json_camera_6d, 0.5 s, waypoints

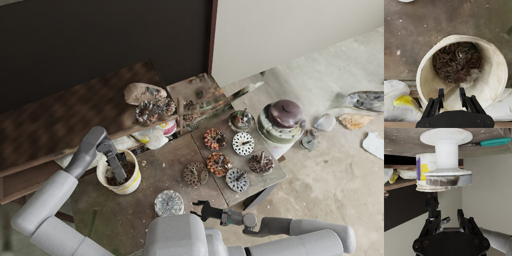R 8 372 1069, -94 -10 34, -26 84 -48, 32. L -346 172 1107, 1 50 86, -87 43 -24, 29. Camera 1276, -1 -50 -87
{"right": {"position": [0.008, 0.372, 1.069], "rotation": [0.237, 0.535, 0.811, -0.262, 0.839, -0.477], "gripper": 0.032}, "left": {"position": [-0.346, 0.172, 1.107], "rotation": [0.497, 0.747, -0.441, -0.868, 0.434, -0.241], "gripper": 0.029}}

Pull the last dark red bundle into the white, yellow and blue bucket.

{"done": true}
